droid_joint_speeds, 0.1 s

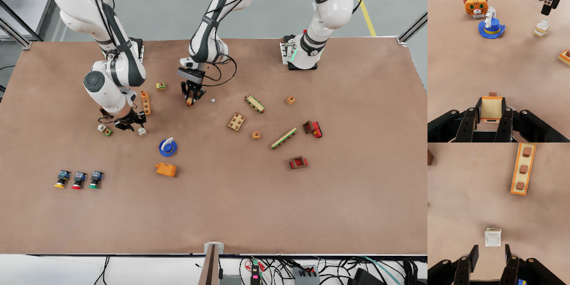R joints 67 13 -44 -143 21 153 162, 442 -364 74, 1 0 -100, -40 92 -1, 46. L joints -103 46 36 -109 65 170 -118, 282 -120 39, 60 -31 -74, -44 -90 2, 32. Camera 826 28 928, -33 -2 -94, 0 100 -2

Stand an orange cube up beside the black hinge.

[0.00, 0.00, 0.00, 0.00, 0.00, 0.00, 0.00, 0.49, -0.02, 0.04, 0.01, 0.01, -0.03, 0.00, -0.03, 1.00]
